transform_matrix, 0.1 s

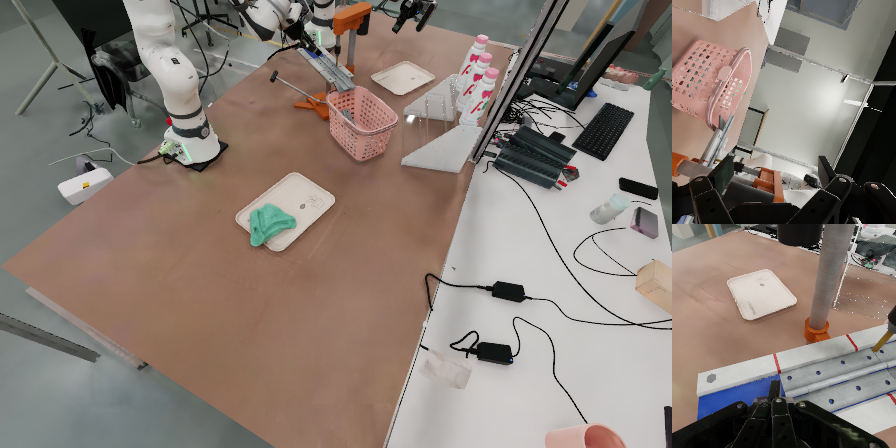R 217 44 218, 54 46 -71, 65 -76 0, 0. L 499 207 353, 1 -100 0, 34 1 94, 88. Camera 845 -1154 858, -22 54 -81, 90 44 5
right matrix: 0.542 0.647 0.537 0.217 0.459 -0.763 0.456 0.044 0.704 -0.001 -0.710 0.218; gripper: 0.000
left matrix: 0.940 0.341 0.013 0.499 0.012 0.007 -1.000 0.207 -0.341 0.940 0.002 0.353; gripper: 0.088

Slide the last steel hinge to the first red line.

right matrix: 0.543 0.645 0.537 0.211 0.459 -0.764 0.454 0.039 0.703 0.000 -0.711 0.223
